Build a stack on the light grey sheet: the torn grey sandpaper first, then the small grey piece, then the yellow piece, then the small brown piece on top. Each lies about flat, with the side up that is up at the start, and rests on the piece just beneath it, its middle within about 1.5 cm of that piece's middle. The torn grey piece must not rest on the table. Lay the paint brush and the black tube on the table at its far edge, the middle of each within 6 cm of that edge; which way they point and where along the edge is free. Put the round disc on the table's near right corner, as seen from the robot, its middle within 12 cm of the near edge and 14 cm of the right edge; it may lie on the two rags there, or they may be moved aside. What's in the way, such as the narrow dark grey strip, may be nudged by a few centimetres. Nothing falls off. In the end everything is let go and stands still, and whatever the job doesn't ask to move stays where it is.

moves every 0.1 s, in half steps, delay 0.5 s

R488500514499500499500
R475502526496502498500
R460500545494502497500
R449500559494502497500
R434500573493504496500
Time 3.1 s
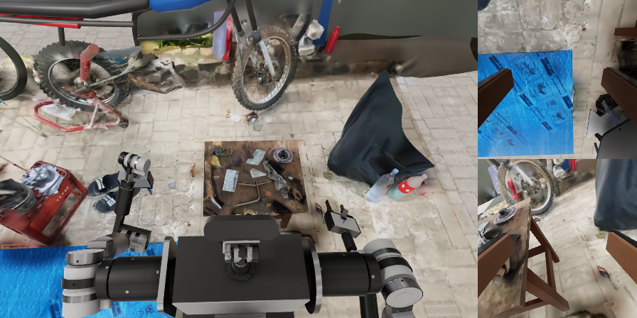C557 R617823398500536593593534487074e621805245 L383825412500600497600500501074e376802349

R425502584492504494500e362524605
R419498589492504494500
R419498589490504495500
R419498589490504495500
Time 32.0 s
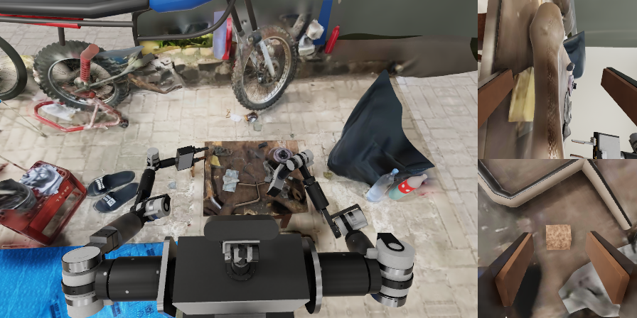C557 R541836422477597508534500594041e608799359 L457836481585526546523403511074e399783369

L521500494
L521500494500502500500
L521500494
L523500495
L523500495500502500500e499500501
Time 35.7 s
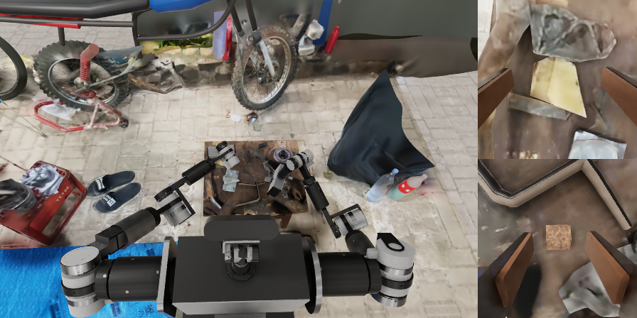C557 R541836422477597508534500594041e608799359 L477835475494590543599500513074e429762377

hold
L500510503503498500500
L498518504
L498522504503500500500
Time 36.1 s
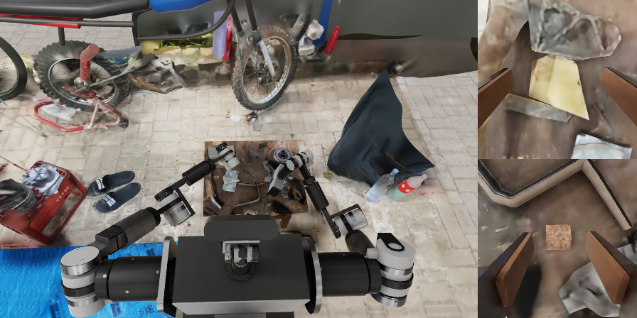C557 R541836422477597508534500594041e608799359 L477836475494590543599500514074e429762377

L498524504504498502500
L499524501
L500520503
L499516501
L496512501e501504499
L500508500e500504497
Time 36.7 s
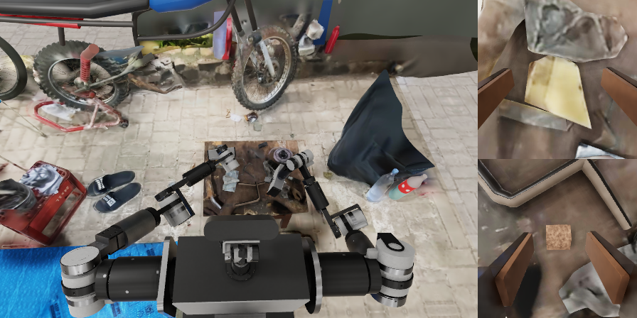C557 R541836422477597508534500594041e608799359 L477841476493589545599500515074e429762377

L500504500
Le499508496
Le499510496
hold
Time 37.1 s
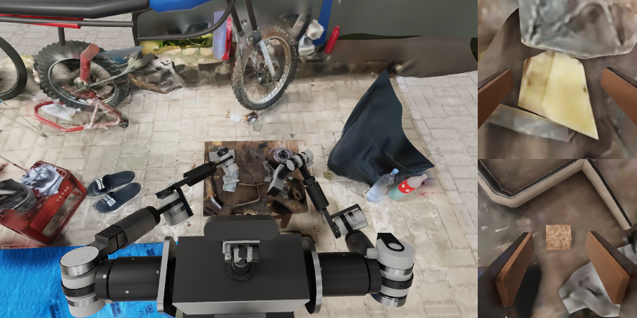C557 R541836422477597508534500594041e608799359 L477845476493589546599500515074e430759378

hold
L500502500
hold
Le499508496
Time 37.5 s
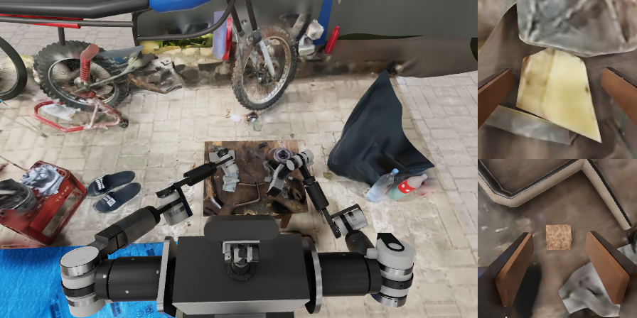C557 R541836422477597508534500594041e608799359 L477845476493589546599500515074e430759378

Le499510496
Le499510496
Le499510496
L500502500
hold
Le499510496
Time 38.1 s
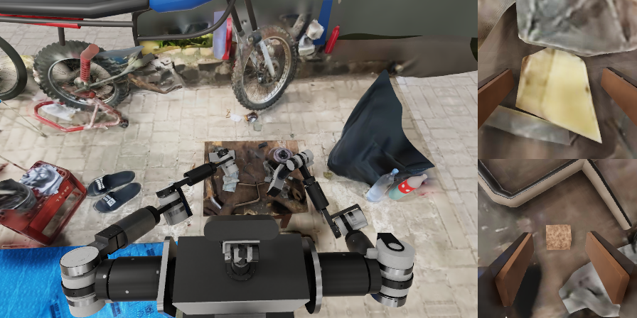C557 R541836422477597508534500594041e608799359 L477845476493589546599500515074e430758378

Le499510496
Le499510496
Le499510496
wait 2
L500502500501500499495
